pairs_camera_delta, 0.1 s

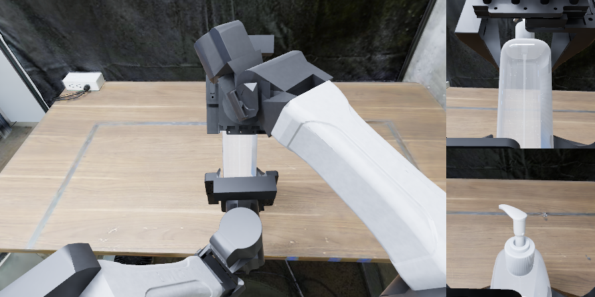R 32 -41 534, 2 -14 99, 100 0 -2, 66. L 32 53 572, -2 -79 61, 100 -3 -1, 74. Camera 643, -2 -69 -73

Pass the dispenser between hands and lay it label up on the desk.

R: position x=+1 y=+3 z=+2 rotation rx=-0.5 ry=+0.5 rz=-0.7 grip=-41 | L: position x=+3 y=-1 z=-1 rotation rx=+0.3 ry=+1.0 rz=+0.5
